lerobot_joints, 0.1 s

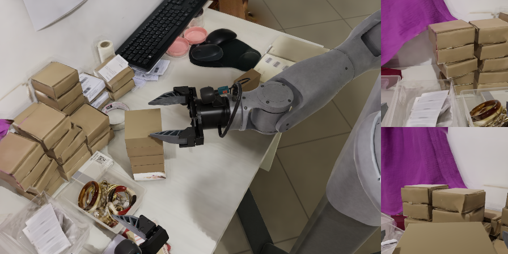R joints 103 59 -155 -102 25 -11 -26, 413 84 181, 81 59 1, 59 -81 0, 82. L joints 145 -57 -119 -122 -40 4 -14, 348 348 187, 94 -17 -30, -17 -98 0, 83. Camera 107 471 762, 31 -54 -78, -87 -50 0
{"right_j1.pos": 102.6, "right_j2.pos": 59.3, "right_j3.pos": -155.1, "right_j4.pos": -102.1, "right_j5.pos": 24.5, "right_j6.pos": -11.0, "right_j7.pos": -25.7, "right_grip.pos": 99, "left_j1.pos": 145.3, "left_j2.pos": -56.8, "left_j3.pos": -119.5, "left_j4.pos": -121.7, "left_j5.pos": -40.0, "left_j6.pos": 3.6, "left_j7.pos": -13.6, "left_grip.pos": 100}

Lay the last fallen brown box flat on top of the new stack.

{"right_j1.pos": 99.3, "right_j2.pos": 54.4, "right_j3.pos": -153.0, "right_j4.pos": -108.9, "right_j5.pos": 26.2, "right_j6.pos": -8.6, "right_j7.pos": -26.6, "right_grip.pos": 100, "left_j1.pos": 145.3, "left_j2.pos": -56.8, "left_j3.pos": -119.5, "left_j4.pos": -121.7, "left_j5.pos": -40.0, "left_j6.pos": 3.6, "left_j7.pos": -13.6, "left_grip.pos": 100}
